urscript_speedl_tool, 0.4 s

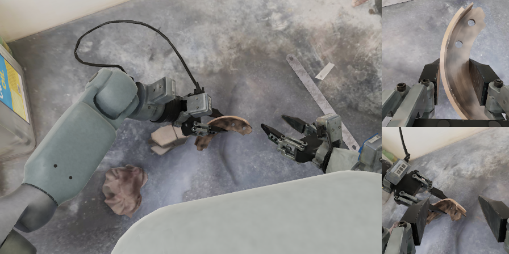R 172 983 262, -61 50 62, 79 43 44, 58. L 73 1101 290, 76 65 -3, 5 -11 -99, 31. Camera 1212, 0 97 25, 100 0 0

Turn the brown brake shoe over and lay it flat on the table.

speedl(in_tool([0.002, -0.013, 0.016, 0.44, 0.00, 0.34]), a=5) # right
rq_move(110) # right
speedl(in_tool([0.055, -0.005, -0.043, 0.03, 0.63, -0.33]), a=5) # left
rq_move(255) # left
